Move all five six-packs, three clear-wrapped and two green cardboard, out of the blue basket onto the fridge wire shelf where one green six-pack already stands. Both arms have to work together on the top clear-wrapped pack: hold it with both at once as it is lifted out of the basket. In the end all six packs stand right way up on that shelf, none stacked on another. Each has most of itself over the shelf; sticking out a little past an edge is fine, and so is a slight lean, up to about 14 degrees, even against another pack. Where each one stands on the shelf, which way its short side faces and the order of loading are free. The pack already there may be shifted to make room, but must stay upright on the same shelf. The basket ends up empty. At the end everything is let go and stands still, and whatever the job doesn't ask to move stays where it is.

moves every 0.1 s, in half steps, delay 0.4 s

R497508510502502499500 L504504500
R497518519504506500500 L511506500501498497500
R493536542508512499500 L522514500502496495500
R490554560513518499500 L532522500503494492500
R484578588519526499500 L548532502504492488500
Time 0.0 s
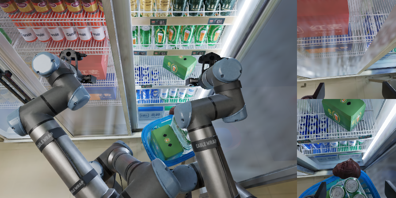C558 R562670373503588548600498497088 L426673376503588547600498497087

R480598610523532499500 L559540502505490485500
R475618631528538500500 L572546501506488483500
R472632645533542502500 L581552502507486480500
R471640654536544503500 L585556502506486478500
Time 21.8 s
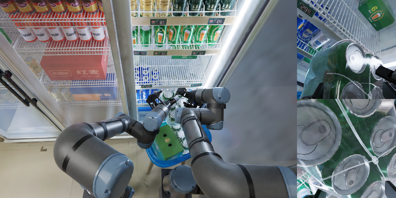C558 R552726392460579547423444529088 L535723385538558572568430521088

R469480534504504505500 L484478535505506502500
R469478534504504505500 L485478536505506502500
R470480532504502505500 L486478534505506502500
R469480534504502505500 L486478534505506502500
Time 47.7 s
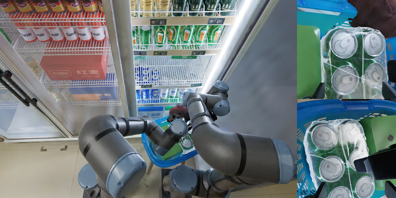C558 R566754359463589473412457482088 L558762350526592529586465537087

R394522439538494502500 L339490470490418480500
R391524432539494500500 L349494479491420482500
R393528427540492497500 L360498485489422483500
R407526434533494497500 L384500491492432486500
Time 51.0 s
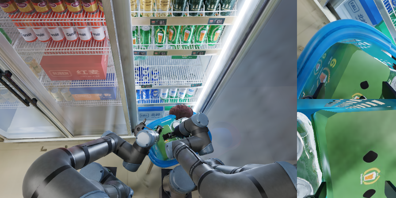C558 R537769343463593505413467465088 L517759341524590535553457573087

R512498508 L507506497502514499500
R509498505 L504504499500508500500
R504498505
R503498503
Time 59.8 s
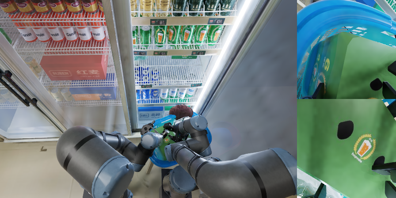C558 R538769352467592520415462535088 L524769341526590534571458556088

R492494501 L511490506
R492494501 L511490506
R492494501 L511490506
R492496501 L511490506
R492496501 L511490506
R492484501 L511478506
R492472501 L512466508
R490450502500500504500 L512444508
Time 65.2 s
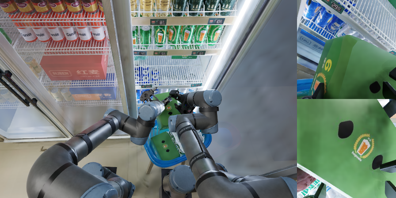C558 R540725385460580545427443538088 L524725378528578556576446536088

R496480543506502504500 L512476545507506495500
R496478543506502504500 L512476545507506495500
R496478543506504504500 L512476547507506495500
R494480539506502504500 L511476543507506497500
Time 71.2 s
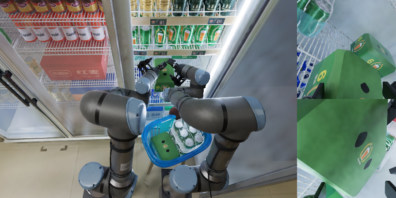C558 R539717448460553575434427516088 L520716446532543585573432507088

R486498508 L512500504
R486498508 L512502504
R486500508 L512502502504502499500
R488500507 L512504502
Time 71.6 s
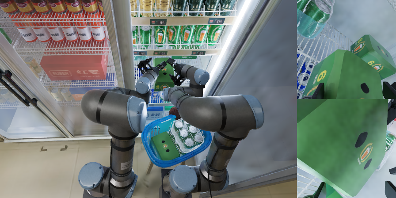C558 R539717450459552575434427515088 L520717448531542585573432506088

R488502507 L512504502
R487502505 L512506502
R487502505 L512506502
R487504505 L512506502
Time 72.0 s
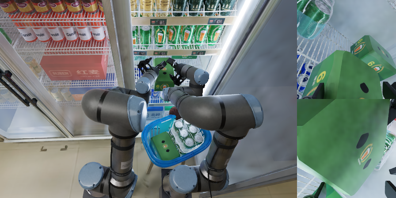C558 R539718451459551576433427514088 L520717449531541586573432506088

R488502503 L513506501
R488502503 L513506499
R490502502 L513504499
R489502500 L512504497
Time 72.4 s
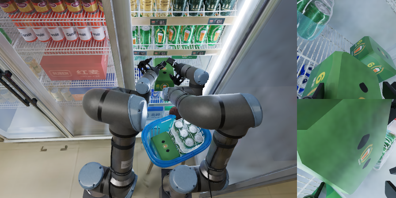C558 R539718451459551576433427514088 L520717449531540586573432505088

R489502500 L512504497
R489500500 L512504497
R489500500 L512504497
R489500500 L514504497
R489500500 L514504497
R489500500 L514504497
R489500500 L514504497
R489500500 L514504497
R498498494 L503500492
R505494491 L495498487
R514490475 L496492469
R520484459 L497486454
R525476428 L500478425
R527474401502498499500 L503474400501498502500
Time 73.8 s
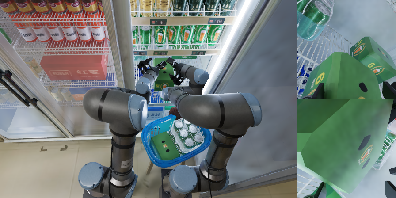C558 R538718452459551576433427514088 L519718450531540586573432505088

R520476369503498497500 L496470361499498503500
R516480347505498496500 L487464335495498504500
R504498354509498490500 L450462322489500509500
R495518370511498485500 L418460319482500514500
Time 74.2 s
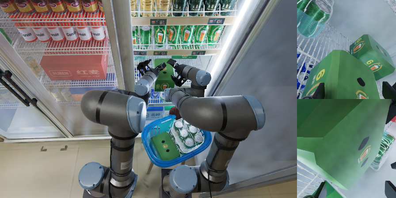C558 R540717447458551575434426513088 L519717445532540586573432505087

R485538398515498479500 L385460327473502519500
R477554421516496476500 L360462334469504523500
R471564438519496473500 L343464341465506525500
R469568450519496473500 L335464347463508526500
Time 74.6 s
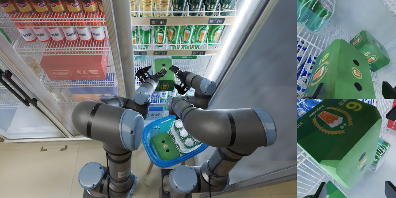C558 R542715431458550576432427511088 L517712427531543585574433506087

R467574455519496473500 L331464348463510526500
R466576460518496471500 L330464351461512526500
R468574463519496473500 L337466357462512524500
R471570464517496474500 L343468363464514523500
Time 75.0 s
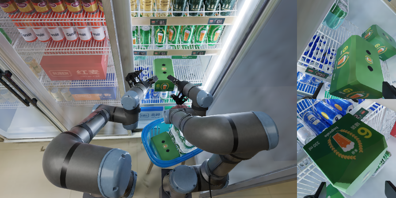C558 R539721420462549578426433506088 L501707407527555579580442513087

R472554490513498480500 L378472390472512516500
R473540513510498483500 L410476416479508513500
R477526533506500489500 L446484446488506507500
R482514546504500494500 L470488469493504503500
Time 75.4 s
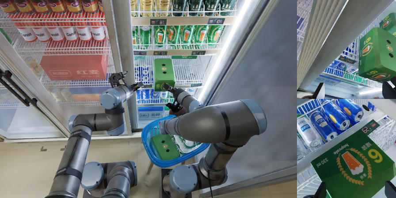C558 R535730415466547581418442500088 L480703390523570567587454518087

R484506552 L485492484
R488502550 L493494494
R491502547 L497496497
R495500545
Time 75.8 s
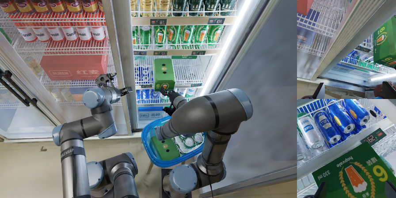C558 R532735414469546583415448497088 L468700379522578559590461519087

R496500545
R497498546
R496498549
R497498551
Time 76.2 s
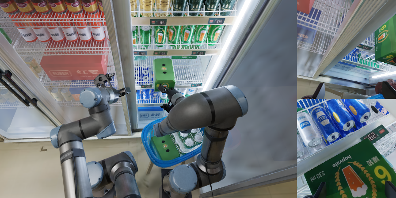C558 R530736421469546584414449496088 L466700377522579558590461518087

R496496555
R498496559
R498496564
R496496566
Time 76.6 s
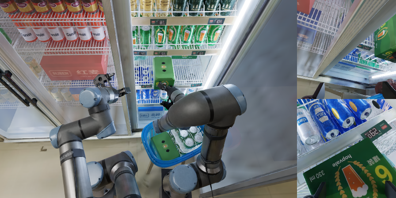C558 R530736426470546584414449496088 L466699377522579558590462518087

R498498570
R498498570
R499498572
R497496572
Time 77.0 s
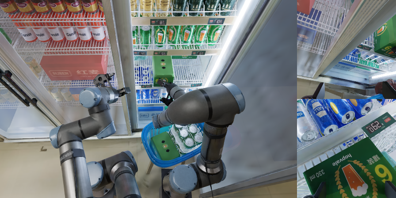C558 R529736432469546584414449496088 L466699377522579558590461518087

R497496572
R497496572
R497496572
R497498572
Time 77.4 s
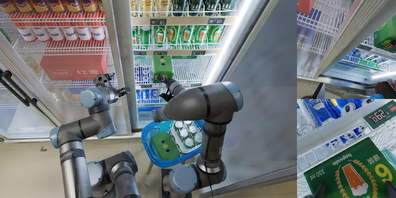C558 R529736440470546584414449496088 L466699377522579558591462518087

R497496572502498499500
R497498572
R497496572
R499496572
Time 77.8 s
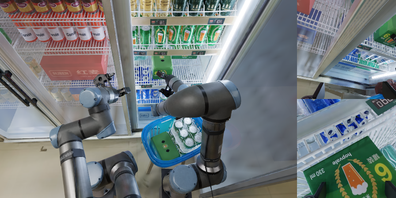C558 R528735449470546584414449496088 L466699377522579558591462518087

R499496572
R499496572
R497496572
R497498572
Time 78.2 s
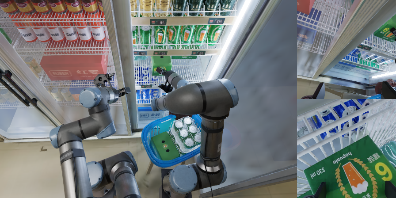C558 R528735457469545584414449496088 L466699377522579558590462518087

R497498572
R497498572
R499498572
R499496574
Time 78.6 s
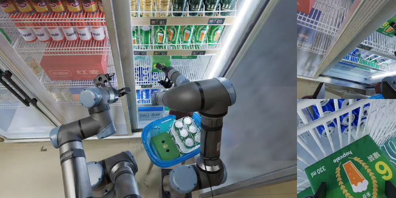C558 R527735465469545584414449495088 L466699377522579558590462518087

R499496574
R498496574
R499496572
R498498570
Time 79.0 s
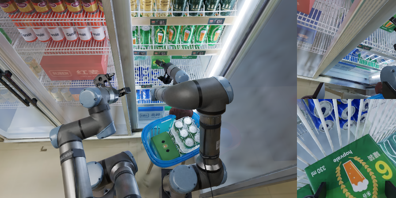C558 R527735474469545584414449495088 L466699377522579558590462518087

R497496568
R498498565
R499498563
R499498561
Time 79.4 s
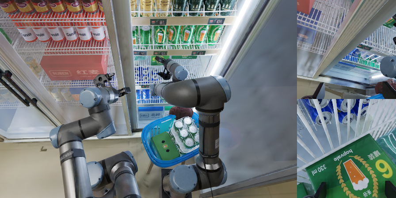C558 R526734482469545584414449495088 L466699377522579558590462518087

R500498558500498500500
R500498554
R501498534
R503498514
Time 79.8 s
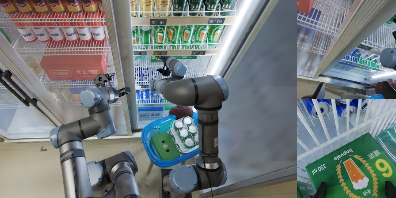C558 R526734489469545584414449495088 L466699377522579558590462518087

R510500477
R515500446
R518500432
R518494428
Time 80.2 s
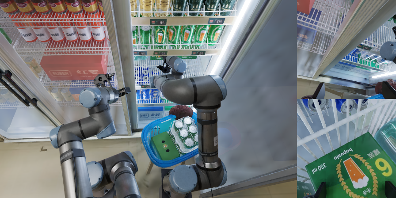C558 R526734495468545583414449495088 L466699377522579558590462518087

R514496445
R511496463
R507496480
R504496490
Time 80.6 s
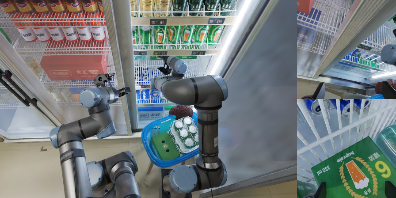C558 R527734491468546583414449495088 L466699377522579558590462518087

R503496497
R502496499
hold
hold
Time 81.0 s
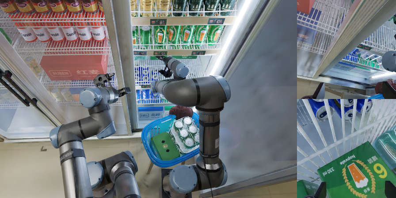C558 R528734486468546583414449495088 L466699377522579558590462518087

hold
hold
R503498490
R506496478
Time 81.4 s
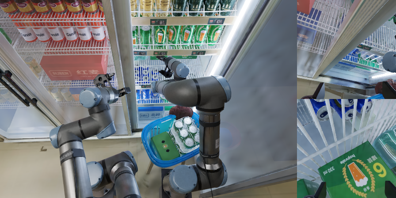C558 R529734485468545583414449495088 L466699377522579558590462518087

R513490452
R520488427
R529482391
R538478364
R546474335
R552470313
R557468298 L500500500
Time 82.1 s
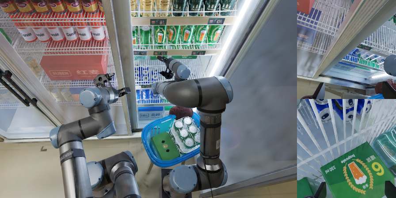C558 R530733481468545583414449495088 L466699377522579558590462518087

R558468291 L502502499
R560472286496500501500 L514506497501498497500
R564474284494500500500 L526512494
R569490291486502502500 L568530481502494488500
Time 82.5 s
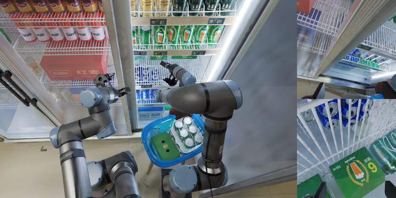C558 R535729463468545583414449495088 L466699377522579558590462518087

R575502295477504503500 L605546473503490481500
R575520317468504502500 L644562461505488474500
R573532335462506502500 L671574453504486468500
R571540350458506502500 L688582448504486466500
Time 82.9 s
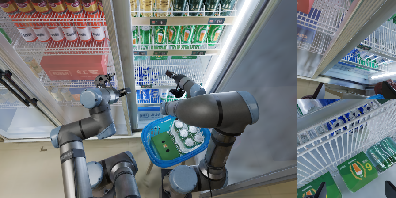C558 R543725437468546583414449495088 L468700377522578558590461519087

R569544362456506503500 L695586443505486464500
R569546366456506503500 L700586441504488462500
R569546371454506503500 L701588438504488462500
R569546371456508503500 L703588437501488461500
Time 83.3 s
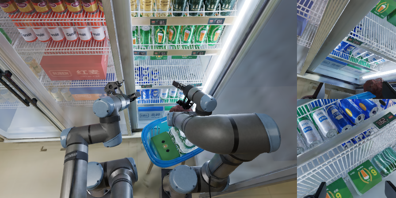C558 R552726415469555578414448502088 L483706373526575561585452522087

R569546373455508501500 L703588437501488461500
R568548374455508501500 L703590436500490461500
R568548374455508501500 L701590436500490461500
R565558377455506501500 L693598439498492464500
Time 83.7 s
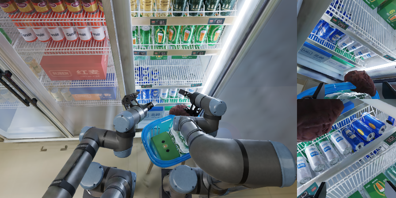C558 R560731399470568567415449514088 L506716368534569564576440525087

R562566382458506502500 L686604442499492466500
R549584407466506501500 L649618453500494472500
R536600429475504502500 L612628463500496478500
R523602454483502500500 L571620473499498487500
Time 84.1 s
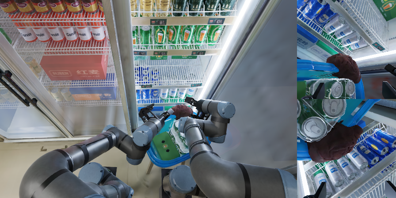C558 R568736386472578557416452524088 L528726362540564565565430528087

R514602471489502500500 L541610484499500492500
R507574484 L520578490
R503550490 L509552494
R501530493 L506528498
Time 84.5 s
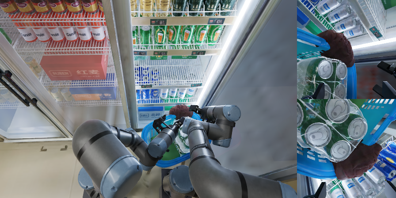C558 R575745373473586543417456534088 L550740355547558567554421530087

R500516496 L504514499
R500510496 L502508499
R501506497 L502504499
R501504497
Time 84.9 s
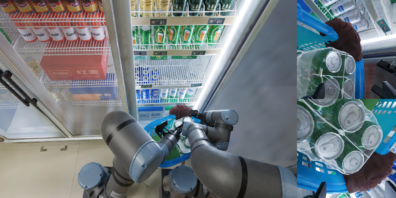C558 R576755371473587541417458536088 L553750354548557567552420531087

hold
hold
hold
hold
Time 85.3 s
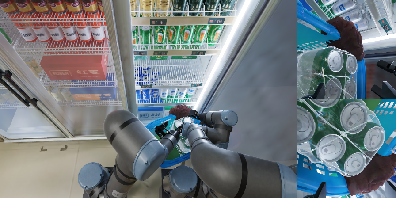C558 R576756370473587541417458536088 L553752354548557566552420531087

R499512498 L500508500
R499526498 L500516500
R497542499 L501526502
R497554499 L501534502
R497558499 L501536502
R497558499 L501538502
R497554499 L499536503
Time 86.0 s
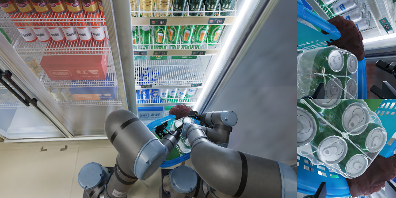C558 R576758370473588540417458537088 L554753354549557566552420531087

R497550499 L498536501
R492538497 L498532501
R487526494 L498528501
R480514493 L501522502
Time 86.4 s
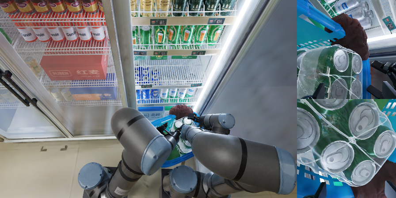C558 R576764370473588540417458537088 L554757354549557566552420531087

R477506490 L501516502
R474502489 L501514502
R471500488 L501512502
R482500492498498505500 L501518502
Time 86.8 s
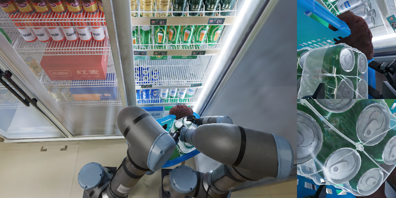C558 R575769369473588540417458537088 L554761354549557566552420531087

R492502497497494510500 L501522502501498502500
R498510501497494510500 L501530504
R501516502499494507500 L501534504500496504500
R501524504 L503534503
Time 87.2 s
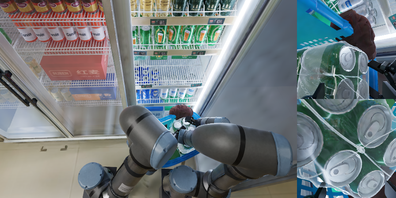C558 R573770368474588540417458537088 L554762354549557566552420531087

R501528504503500501500 L503534503
R497520503 L506524504
R491514499 L510512504
R490508497 L509506505
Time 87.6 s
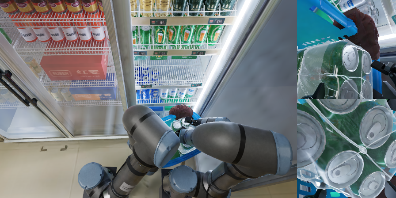C558 R572771367470587538418456536088 L554766354548557567552421531087

R493504499 L506502504
R493502499
R496500500
R496500500
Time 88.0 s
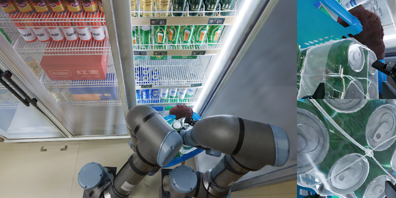C558 R572774367470587539418455536088 L555769355546558567553421532087

R496500500
R496500500
R496500500
R496500500 L500500500
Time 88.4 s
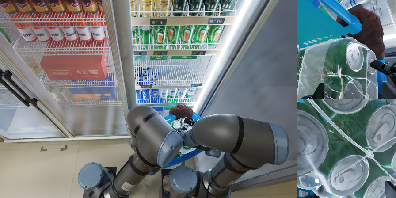C558 R572774367470587540418455536088 L556769355546558567553421532087

R493498499 L503498501
R493498499 L504498500
R490498497 L505496502
R490498497 L507494501
R490498497 L507494501
R490488497 L507486501
R490480497 L507476501
R491470499 L506466500
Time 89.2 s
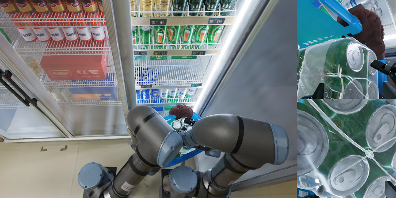C558 R572774367471587540418456536088 L555769355546558567553422532088

R491462499499498503500 L506454500
R491468499 L506456500
R490468502 L507456501
R490476502 L507464501
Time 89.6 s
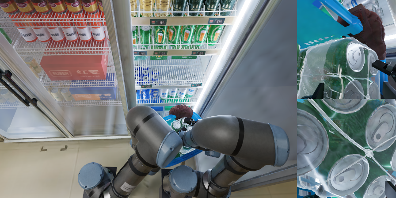C558 R571773367471587540418456536088 L555769355545559567554422532088

R490486502 L507476501
R490492502 L507482501
R492494501 L507484501
R491496499 L507486501
